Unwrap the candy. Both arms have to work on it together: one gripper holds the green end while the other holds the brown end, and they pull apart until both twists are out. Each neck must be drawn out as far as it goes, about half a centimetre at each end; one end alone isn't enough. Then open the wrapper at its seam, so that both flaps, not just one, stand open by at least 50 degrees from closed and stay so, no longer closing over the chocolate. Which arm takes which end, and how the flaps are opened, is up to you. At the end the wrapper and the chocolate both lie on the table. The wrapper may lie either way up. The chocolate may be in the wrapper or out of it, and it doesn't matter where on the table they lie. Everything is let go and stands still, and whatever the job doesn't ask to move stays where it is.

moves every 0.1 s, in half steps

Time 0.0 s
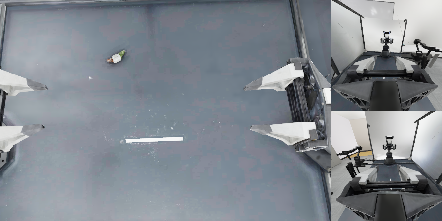C573 R536623287400494492492502600063 L453622286599491505505494400062

R492506510500500500461 L500520516500498506462
R486520520502498494461 L502518516498498506462
R473538537508498488475 L503532532502494510476
R465554547514494484493 L505548536502494516494
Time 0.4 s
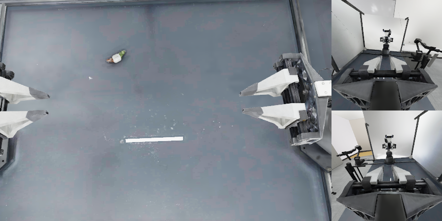C573 R533626291400497491491505599025 L453626289600495506505491401025

R471544535512494488500 L505540532504494514500
R471540535512494488500 L505542534504496514500
R467540533508490488500 L505548534502496516500
R459542551506494486500 L505556546502494518500
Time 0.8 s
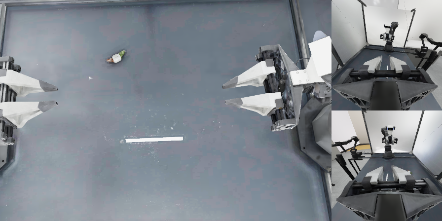C573 R528636298401508488488501599025 L453633295600503509509492401024

R469524541504496492500 L503542532502496514500
R469524537504494492500 L503542532500496514500
R463528541504494492500 L503548536498496516500
R459536555504494488500 L503556546496494518500
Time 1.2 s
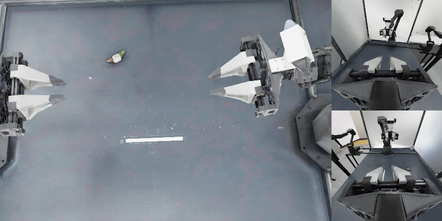C573 R523644305402516485485501599025 L454641301599513511512493401024

R471522541504496492500 L503540536498494512500
R469520541506496494500 L503540534498494512500
R465528545506496492500 L503546536498494514500
R459536555508494490500 L501552546498492516500
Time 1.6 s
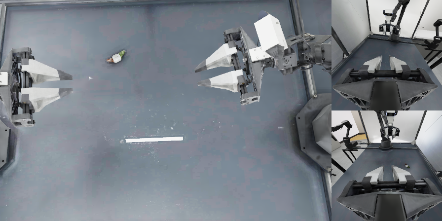C573 R517652312405524482482502598025 L454650307597521514516493401024

R469520543506496494500 L501538536498494510500
R469520543508496494500 L503536534498496510500
R465526545508494492500 L505538540500494512500
R459532555508494490500 L505544548500492514500
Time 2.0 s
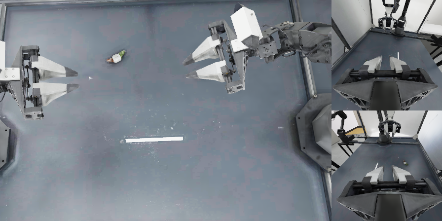C573 R512660319408532479479501598025 L454659312594531516519493402024

R471518543506496494500 L505526538500494510500
R469518543506496494500 L505524540500494508500
R465524549506496492500 L507530546502494510500
R459532557506496490500 L507540552500492514500
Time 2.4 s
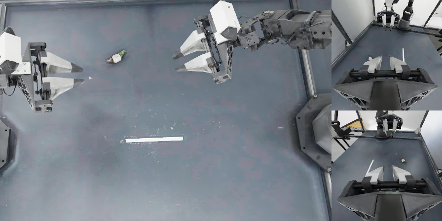C573 R506667326411539477475502597025 L454667318590539518522493403024

R469518545506498494500 L507524538500494508500
R469518547508498494500 L505524540502494508500
R463522551508496492500 L505530546502494510500
R459530561508496490500 L505538554502492512500
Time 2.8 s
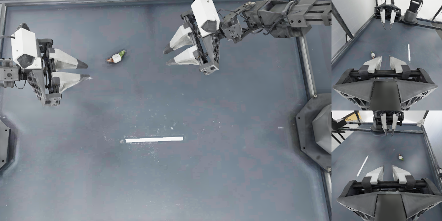C573 R501675334415546475473502596025 L455675324586546520525494403024

R469514547508498494500 L505524542502494508500
R469514547508498494500 L507524542502494508500
R463518553508496494500 L507530548502492512500
R459524559508496492500 L505536552502492514500
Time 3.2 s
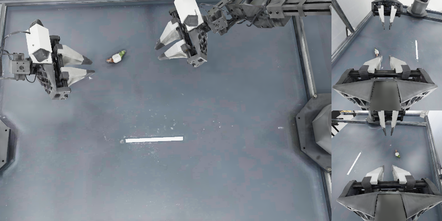C573 R496684341420553473470503595025 L455682330582554522529495404024

R469510549508496494500 L503524542502494510500
R473504541508496496500 L503520538502494506500
R473500539508498498500 L505514536502494506500
R475496537508498498500 L505512534502496506500
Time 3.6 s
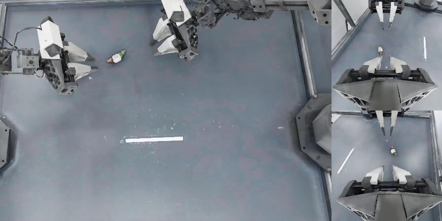C573 R492690346424558472468504595025 L456688335577559523531496405024

R477490535506498500500 L503508530504496504500
R481488530506500500500 L503504526504496502500
R483482526506500502500 L505502522
R483480522506500504500 L505498522504496502500
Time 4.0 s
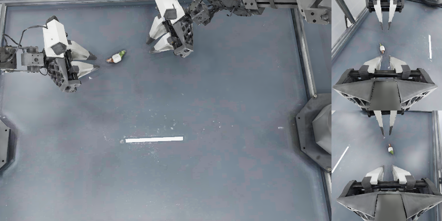C573 R490693349426561471467505594025 L456692337575561524532497405024

R483478522506500504500 L503498522
R485478524506500504500 L503496522
R483478522506500504500 L505496522504498502500
R486472520506500504500 L504492518
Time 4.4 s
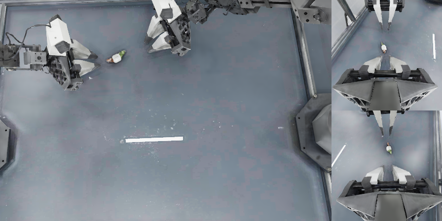C573 R489695351428563471466505594025 L456693339574563524533498406024

R488470516506500504500 L502490514
R490466514504502506500 L504486512
R490466512504502506500 L504486510
R490464512504502508500 L504486510
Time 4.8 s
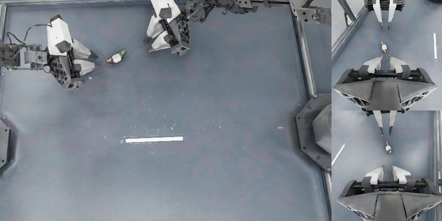C573 R489696352428563471466505594025 L456694339573564524533498406024

R490466512506502508500 L504486510
R492468512506502506500 L504486510
R494472508506500506500 L502488508
R496478506 L500490504
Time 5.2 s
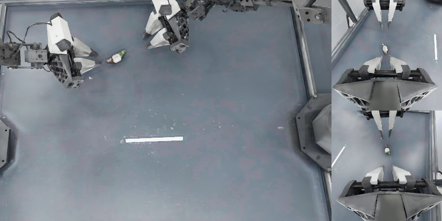C573 R488693353426562472467503594025 L456693340574563525534499406024

R498488504 L500494502
R498496500
hold
hold
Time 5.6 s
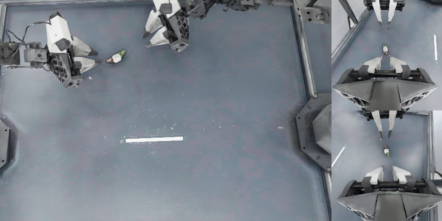C573 R488692353426562473467502594025 L456692341574562526534499406024

hold
R484502496500490500500 L506502500500490500500
R468506495500480500500 L510506502500478500500
R458518487498474498500 L516510494498474500500
